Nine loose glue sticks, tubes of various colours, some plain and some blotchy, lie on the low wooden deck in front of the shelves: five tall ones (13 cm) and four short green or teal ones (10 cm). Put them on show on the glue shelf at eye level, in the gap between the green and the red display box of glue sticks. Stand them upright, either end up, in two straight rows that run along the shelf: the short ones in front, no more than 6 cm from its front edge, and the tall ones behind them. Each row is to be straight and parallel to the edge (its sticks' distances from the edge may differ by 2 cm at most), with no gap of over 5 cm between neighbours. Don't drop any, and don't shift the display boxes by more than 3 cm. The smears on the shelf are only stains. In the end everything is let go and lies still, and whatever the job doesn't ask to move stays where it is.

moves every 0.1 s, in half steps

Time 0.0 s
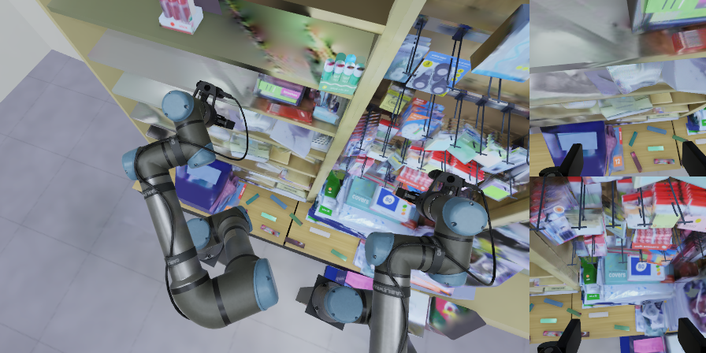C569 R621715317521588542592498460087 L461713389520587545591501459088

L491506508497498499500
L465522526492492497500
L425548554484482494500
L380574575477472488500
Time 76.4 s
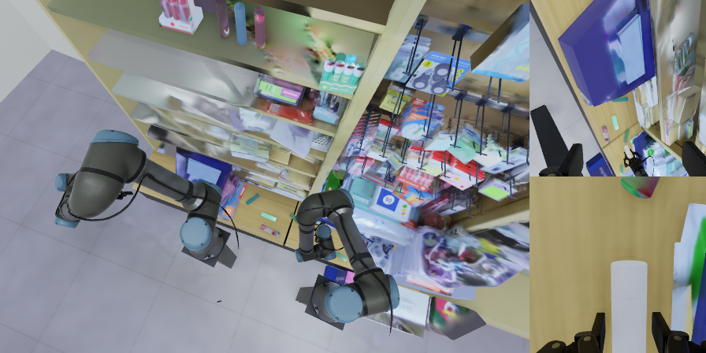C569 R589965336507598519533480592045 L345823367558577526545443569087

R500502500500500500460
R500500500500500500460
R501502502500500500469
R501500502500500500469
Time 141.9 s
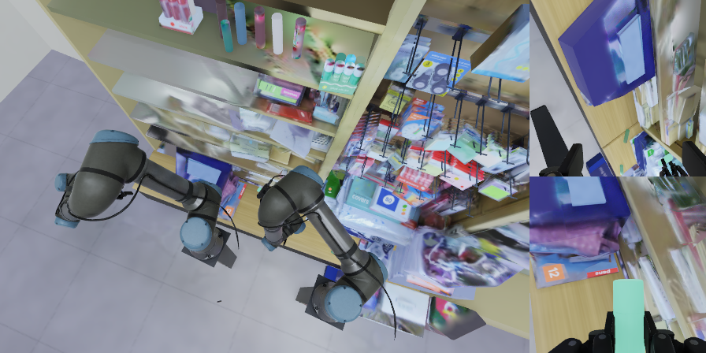C569 R499868373467579551560476576027 L345823367558577526545443569087

R489370515517508510490
R487368514515508511490
R487368516517508510490
R488368514517508510490
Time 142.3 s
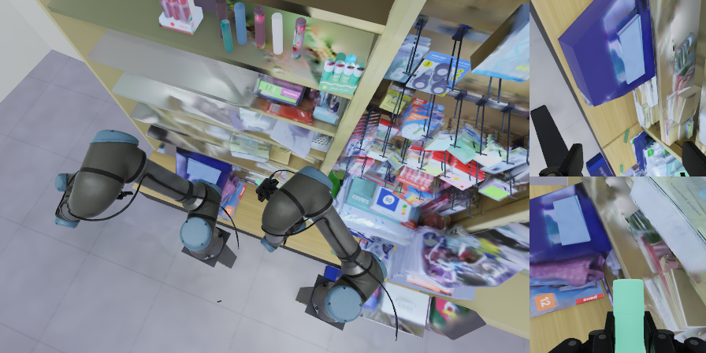C569 R497844376465571561566472570027 L345823367558577526545443569087

R489370515518508512490
R488368514518508512490
R487370516518510512490
R488368514518510512490
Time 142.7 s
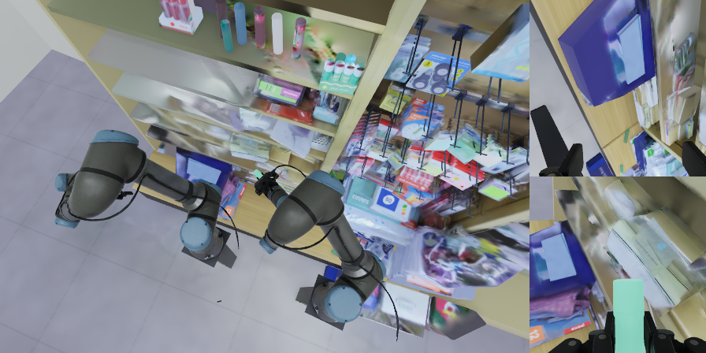C569 R495820379464561571572470563027 L345823367558577526545443569087

R489370515518508512490
R490370513518508512490
R489370515520508511490
R491370515518510512490
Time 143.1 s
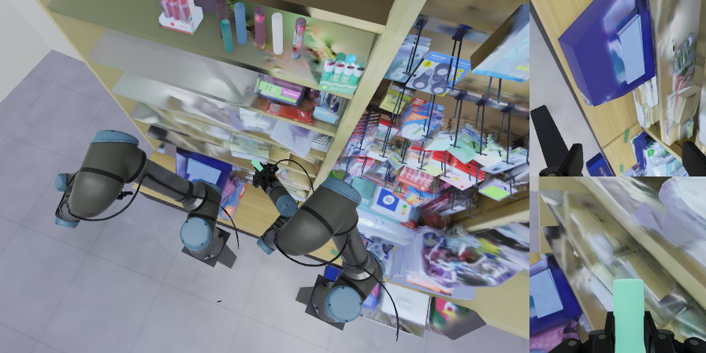C569 R493796382464549579577468555027 L345823367558577526545443569087

R489370515520508511490
R489370515518508512490
R487370516520508511490
R489368515519508514490
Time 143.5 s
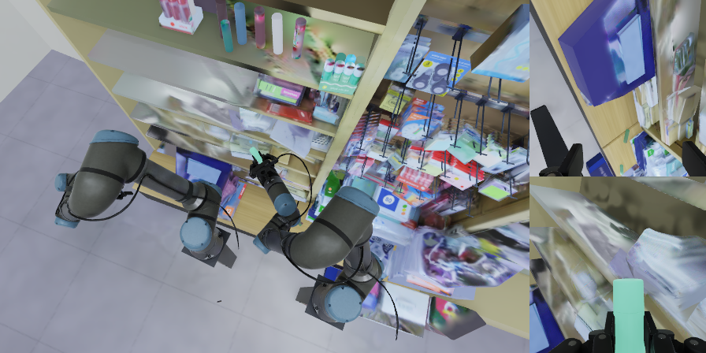C569 R491772385465536587582468547027 L345823367558577526545443569087

R489368515519508514490
R491368515519508514490
R489368515518508512490
R489370515516508513490
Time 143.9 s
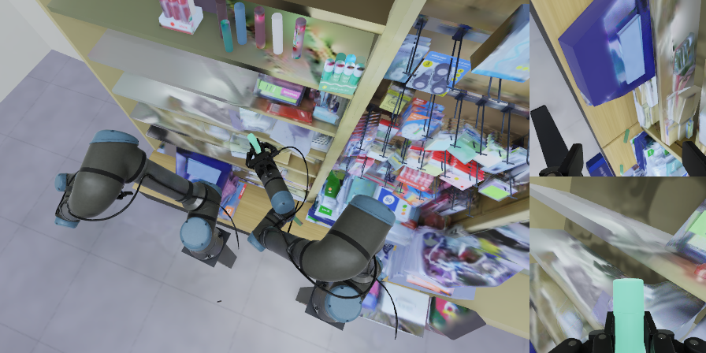C569 R489748388467522592587470539027 L345823367558577526545443569087

R489370515515506511490
R489368515514506512490
R488368514515506511490
R489368515514508513490
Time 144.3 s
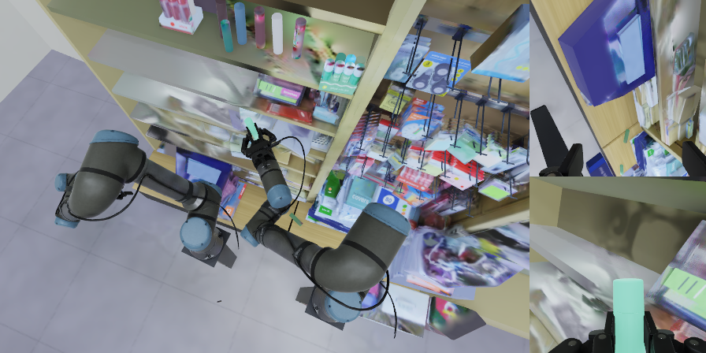C569 R488723391470511595591474532027 L345823367558577526545443569087

R489370515513508514490
R491368519511508515490
R492370521509508516490
R493372525507510517490
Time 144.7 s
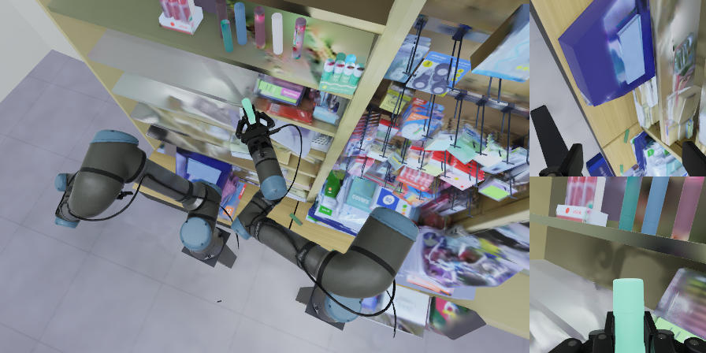C569 R486700394474502597595480525027 L345823367558577526545443569087

R493372529506510519490
R496374536509512520490
R497376545509514522490
R501386558511516521490
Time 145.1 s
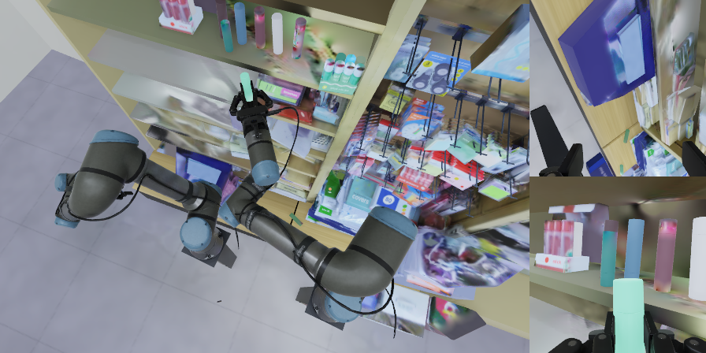C569 R486676401483494598598492517027 L345823367558577526545443569087

R500390567513516521490
R503408573514514513490
R500422572513512510490
R499444565508508503490
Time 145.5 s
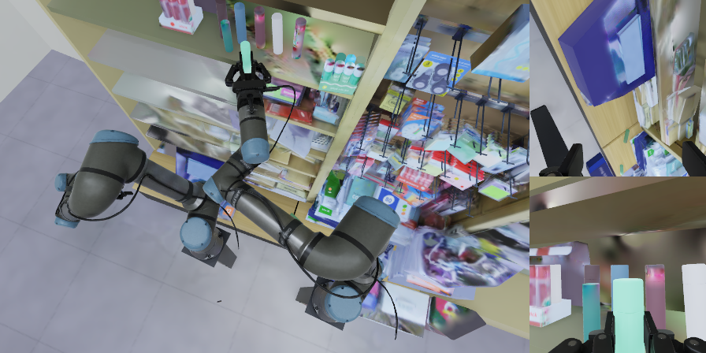C569 R486659414492484598600500508027 L345823367558577526545443569087

R498454557505506502490
R497470545
R496478536
R496492521
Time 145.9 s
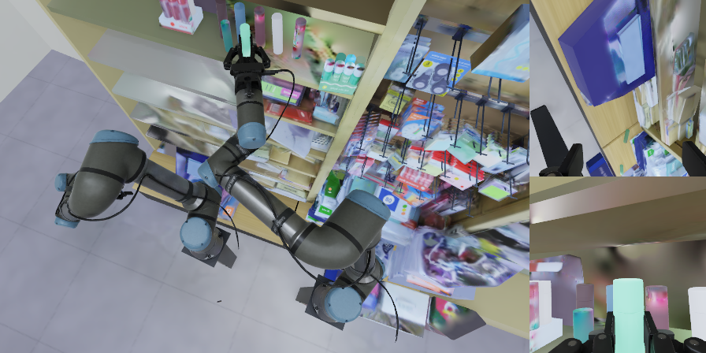C569 R486652421494482598600501506027 L345823367558577526545443569087

R496498510
R496504502
R496504502
R496504502
R496504502
R498504501
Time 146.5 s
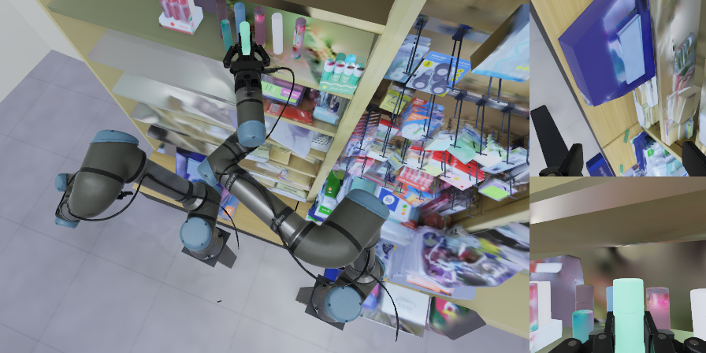C569 R486652422494483598600501506027 L345823367558577526545443569087

hold
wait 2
R498506510
R497510519
R498514525
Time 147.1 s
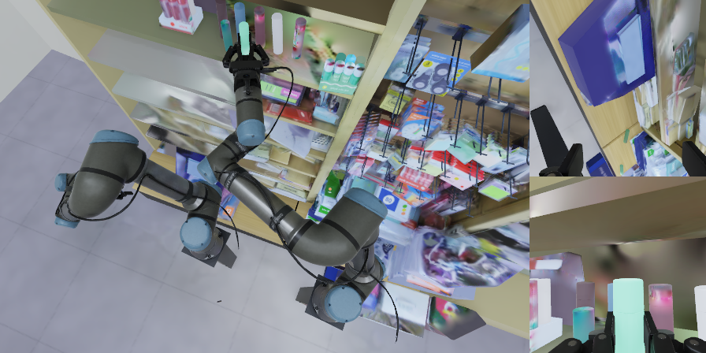C569 R485654424494483598600500506027 L345823367558577526545443569087

R499512524502500499490
R499512522
R500512522
R500514520
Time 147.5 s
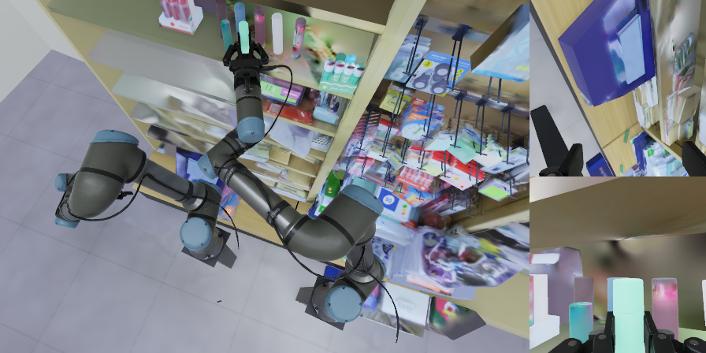C569 R485657428494482598600500506027 L345823367558577526545443569087

R500516522
R500518520
R499518518
R499518513
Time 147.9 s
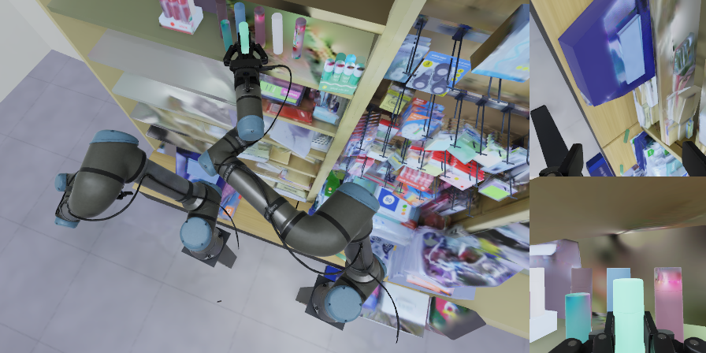C569 R484660431494482598600500506027 L345823367558577526545443569087

R501516513
R501514508
R501514506
R501512502
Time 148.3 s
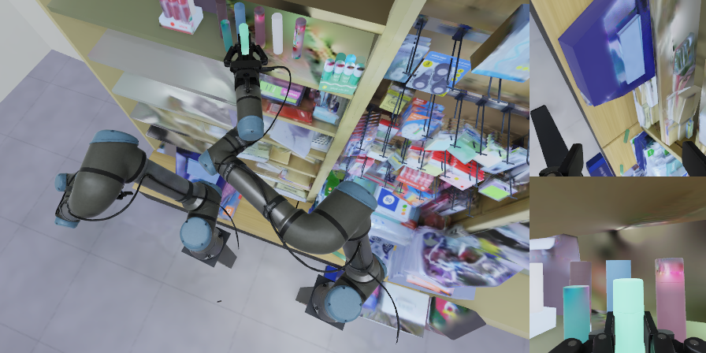C569 R484663433494482598600500506027 L345823367558577526545443569087

R501512502
R503508501
R501504502
R501504502499498498517
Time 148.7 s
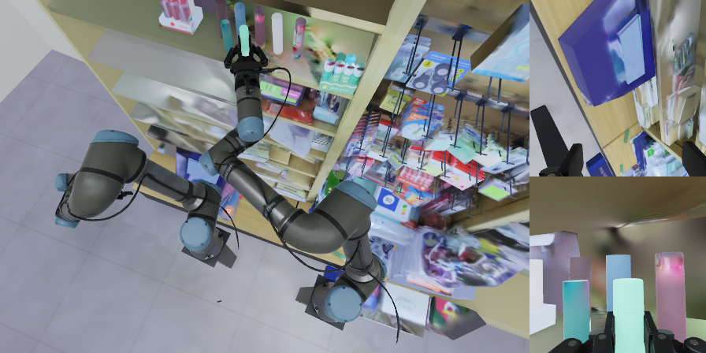C569 R484664433493482598600500507027 L345823367558577526545443569087

R501502502499498498517
R503502501499500498517
R504496498500502500509
R504486483
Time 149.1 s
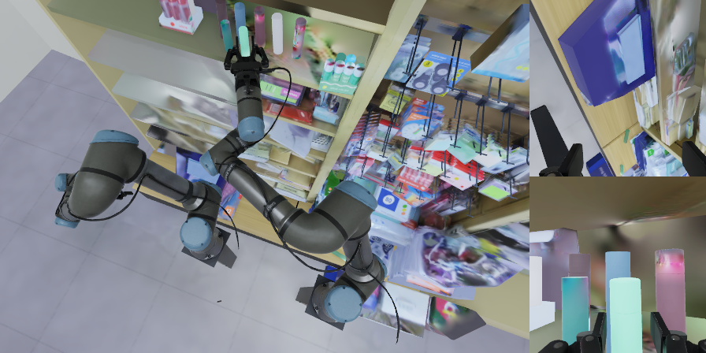C569 R484665433493483598600499506044 L345823367558577526545443569087

R503478471
R503468451496498500500
R504464442489500500500
R505458430476500499510
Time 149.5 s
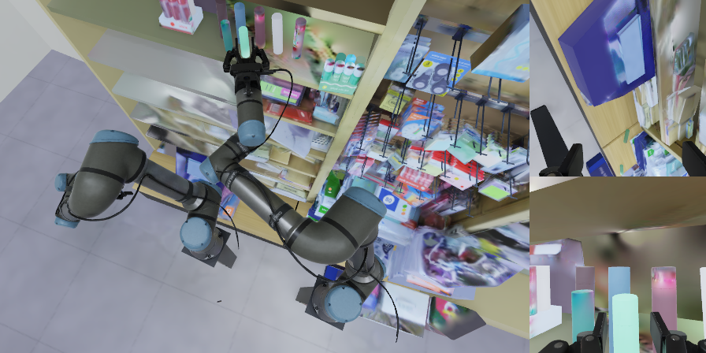C569 R485659424493487599600500507044 L345823367558577526545443569087

R506456428464500498510
R506458428457500496509
R505460430457500496500
R504468444460500497500
